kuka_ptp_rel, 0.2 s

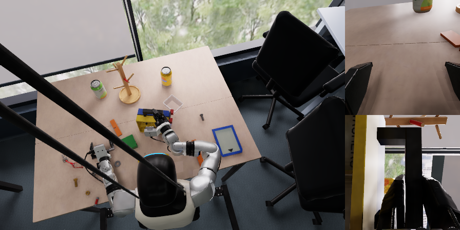R joints -69 -37 69 -17 -21 57 0, 392 15 166, 91 41 -6, 7 1 100, 16. L joints -6 17 22 5 -9 5 -4, 329 312 22, 95 26 -15, 25 -96 -10, 82. Camera -87 -39 1041, 46 -3 -89, -11 -99 -2

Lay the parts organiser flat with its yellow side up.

R: PTP_REL {A1 -4.15, A2 0.91, A3 -4.90, A4 0.84, A5 5.63, A6 4.10, A7 8.32}
R: GRIP(0.0)
